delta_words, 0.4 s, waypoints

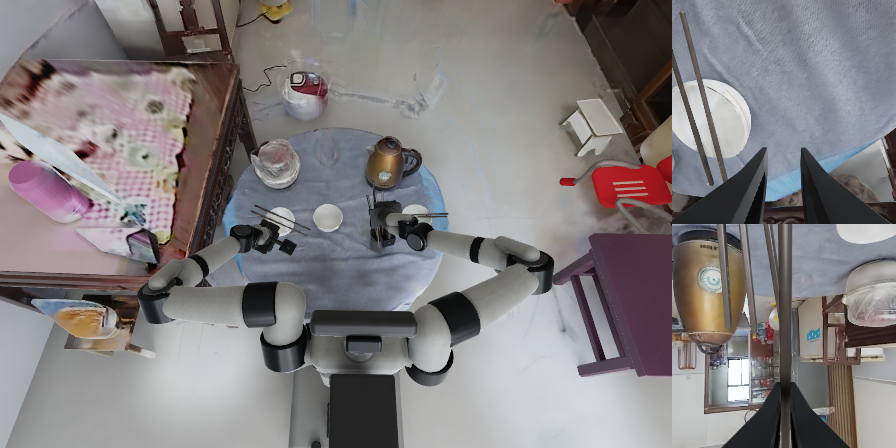R 136 1001 615, -24 56 79, -96 -2 -27, 5. L -222 1114 530, 6 98 20, -43 21 -88, 20. Camera 1279, 0 88 48, 100 0 0

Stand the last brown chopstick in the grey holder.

R right 22 up 18 away 19 tipaway 10 ccw 1 tipleft 2 close 5 L right 0 close 1
